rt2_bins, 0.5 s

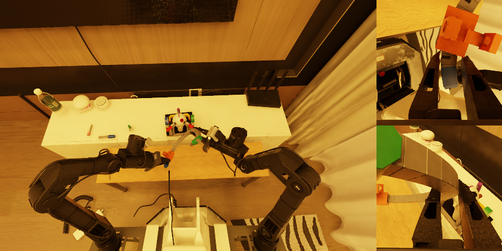R 359 -45 279, 52 85 -8, 85 -51 10, 17. L 256 80 190, 14 -75 -65, 13 -63 76, 21. Camera 34 -14 982, 45 0 -89, -1 -100 0

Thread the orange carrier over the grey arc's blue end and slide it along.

0 128 128 128 128 128 128 255 131 127 127 125 123 124 205
